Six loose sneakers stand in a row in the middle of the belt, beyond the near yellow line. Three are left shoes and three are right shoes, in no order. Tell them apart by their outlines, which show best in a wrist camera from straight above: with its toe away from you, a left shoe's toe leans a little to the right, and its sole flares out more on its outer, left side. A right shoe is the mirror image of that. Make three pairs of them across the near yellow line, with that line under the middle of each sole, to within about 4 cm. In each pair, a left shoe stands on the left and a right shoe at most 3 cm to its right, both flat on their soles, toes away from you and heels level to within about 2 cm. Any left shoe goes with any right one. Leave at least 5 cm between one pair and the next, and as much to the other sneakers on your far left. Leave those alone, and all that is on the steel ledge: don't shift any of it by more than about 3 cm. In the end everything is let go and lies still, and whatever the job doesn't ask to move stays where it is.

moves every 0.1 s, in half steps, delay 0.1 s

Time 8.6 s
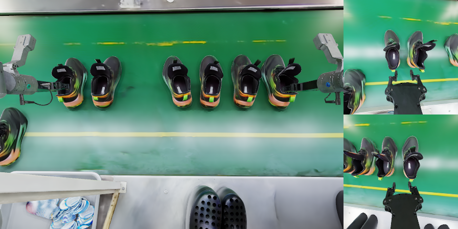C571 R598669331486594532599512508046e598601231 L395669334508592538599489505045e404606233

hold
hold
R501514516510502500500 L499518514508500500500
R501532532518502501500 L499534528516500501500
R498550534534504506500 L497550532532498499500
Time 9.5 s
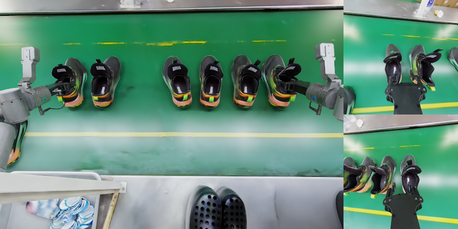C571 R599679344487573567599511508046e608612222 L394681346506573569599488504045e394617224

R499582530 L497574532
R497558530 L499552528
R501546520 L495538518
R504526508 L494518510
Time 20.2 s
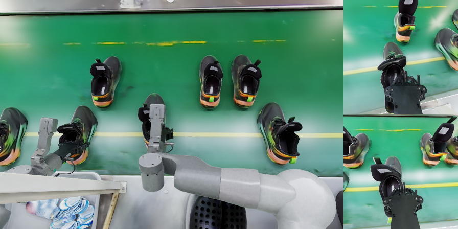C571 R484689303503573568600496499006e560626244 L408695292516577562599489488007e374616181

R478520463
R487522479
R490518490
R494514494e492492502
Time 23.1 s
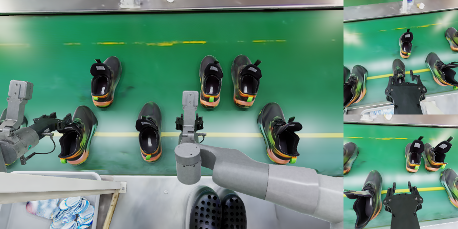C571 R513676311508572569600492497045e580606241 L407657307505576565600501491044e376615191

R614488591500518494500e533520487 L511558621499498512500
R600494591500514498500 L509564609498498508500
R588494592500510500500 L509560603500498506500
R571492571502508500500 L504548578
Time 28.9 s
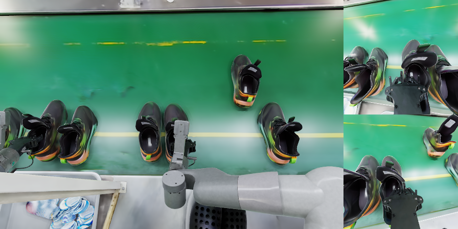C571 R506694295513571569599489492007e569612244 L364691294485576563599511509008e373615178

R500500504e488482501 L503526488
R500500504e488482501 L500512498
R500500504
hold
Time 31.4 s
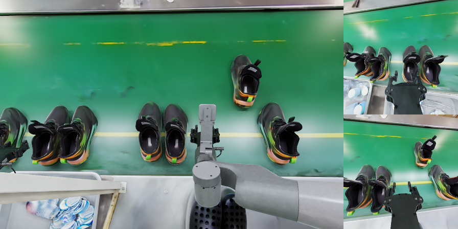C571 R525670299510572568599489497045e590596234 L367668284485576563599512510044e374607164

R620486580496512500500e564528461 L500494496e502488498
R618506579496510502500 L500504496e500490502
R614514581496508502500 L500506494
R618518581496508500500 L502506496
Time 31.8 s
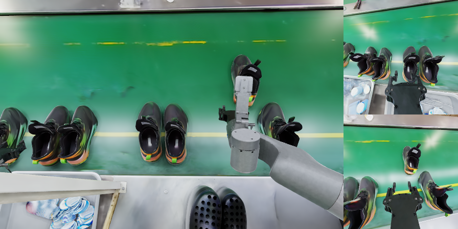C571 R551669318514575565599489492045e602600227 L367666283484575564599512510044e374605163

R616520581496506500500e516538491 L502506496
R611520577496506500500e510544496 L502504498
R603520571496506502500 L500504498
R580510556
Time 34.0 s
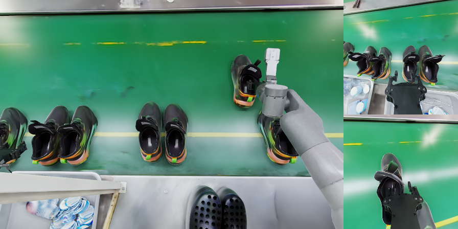C571 R580695351516576562599488489045e590618236 L367666283485576563599512510044e374605163

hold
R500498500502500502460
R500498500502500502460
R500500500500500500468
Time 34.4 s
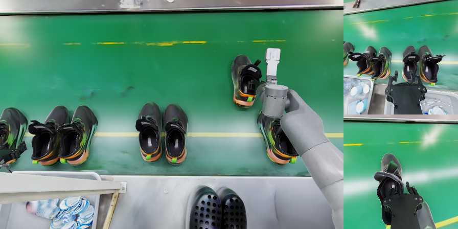C571 R581695351516576563599489489023e590618236 L367666283485576563599512510044e374605163

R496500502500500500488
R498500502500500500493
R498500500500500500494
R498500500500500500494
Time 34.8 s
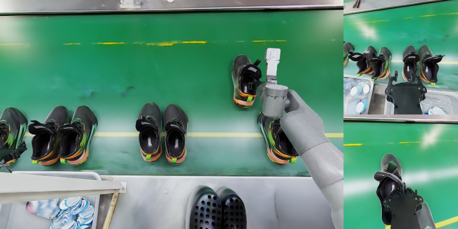C571 R581695352516576563599488489008e590618236 L367666283485576563599512510044e374605163

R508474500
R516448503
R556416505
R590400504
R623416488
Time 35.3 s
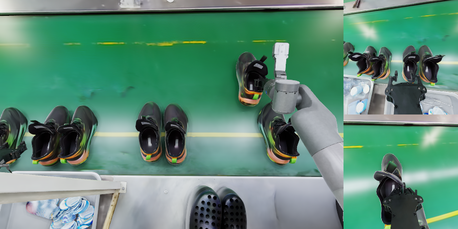C571 R589683351515577562599489490008e596614232 L367666283485576563599512510044e374605163

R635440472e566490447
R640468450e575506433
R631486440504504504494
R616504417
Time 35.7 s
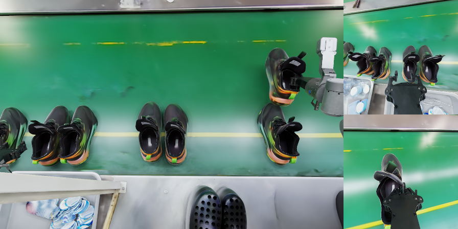C571 R616675342515576563599489489008e609611220 L367666283485576563599512510044e374605163

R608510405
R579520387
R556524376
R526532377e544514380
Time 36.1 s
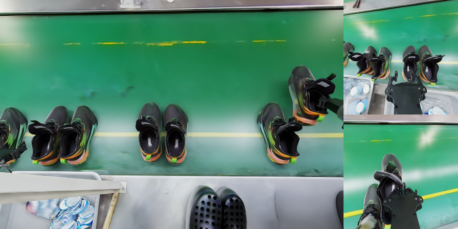C571 R632679323516576563599489488008e621611203 L367666283485576563599512510044e374605163

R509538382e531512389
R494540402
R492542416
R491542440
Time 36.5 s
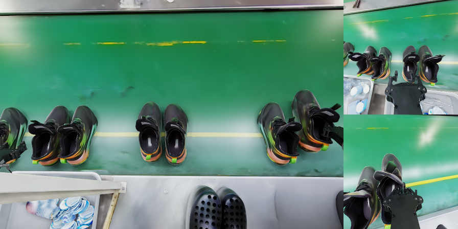C571 R633687299516575564599489488008e627612182 L367666283485576563599512510044e374605163

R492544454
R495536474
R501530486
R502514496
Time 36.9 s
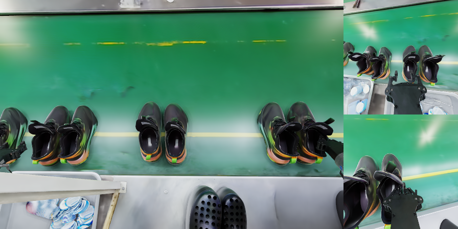C571 R632694293516576563599489488008e627611178 L367666283485576563599512510044e374605163

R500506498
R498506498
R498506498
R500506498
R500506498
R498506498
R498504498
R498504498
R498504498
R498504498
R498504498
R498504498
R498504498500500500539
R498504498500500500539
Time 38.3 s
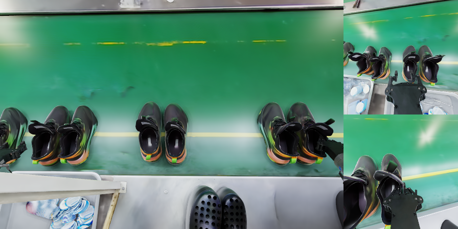C571 R632695293516575564599489488014e627611177 L367666283485576563599512510044e374605163

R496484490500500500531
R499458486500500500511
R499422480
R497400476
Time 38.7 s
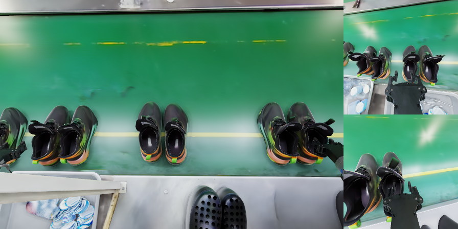C571 R631691290516577562599489489045e627610174 L367666283485576563599512510044e374605163

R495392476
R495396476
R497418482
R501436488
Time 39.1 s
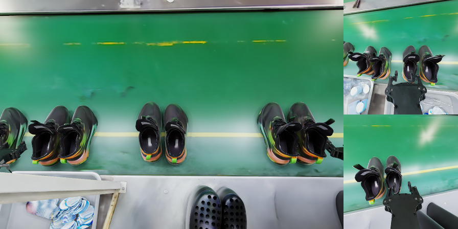C571 R630673284515577562599489489045e627608164 L367666283485576563599512510044e374605163

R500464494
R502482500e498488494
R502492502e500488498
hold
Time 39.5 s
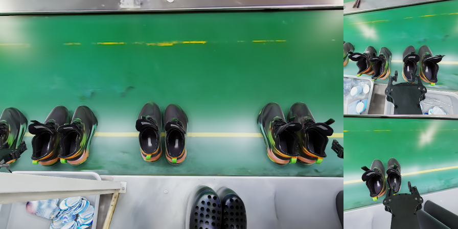C571 R629667283516576563599489488045e626607161 L367666283485576563599512510044e374605163

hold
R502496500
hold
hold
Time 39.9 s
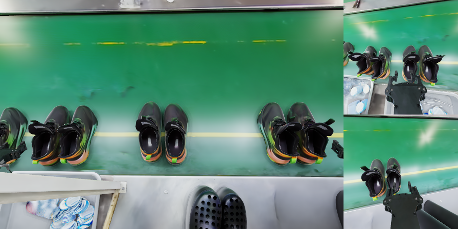C571 R629667283516576563599489488045e626607161 L367666283485576563599512510044e374605163

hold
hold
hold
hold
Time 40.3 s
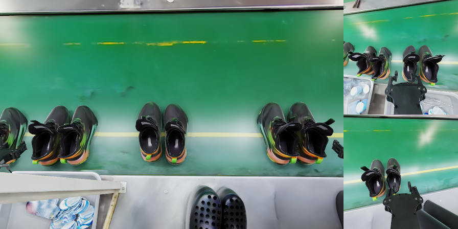C571 R630667283516576563599489488045e626607161 L367666283485576563599512510044e374605163

hold
hold
hold
hold
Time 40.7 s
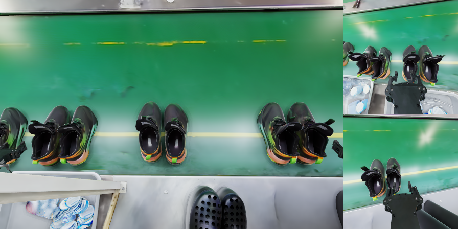C571 R630667283516576563599489488045e626607161 L367666283485576563599512510044e374605163

hold
hold
hold
hold
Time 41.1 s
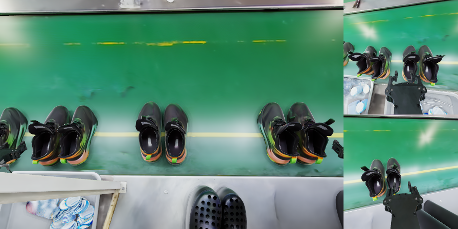C571 R630667283516576563599489488045e626607161 L367666283485576563599512510044e374605163

hold
hold
hold
hold
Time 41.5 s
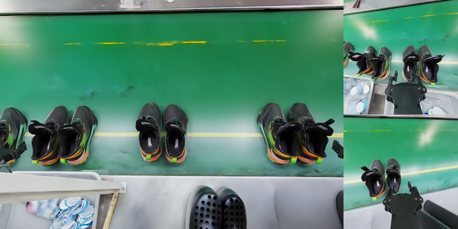C571 R630667283516576563599489488045e626607161 L367666283485576563599512510044e374605163

done
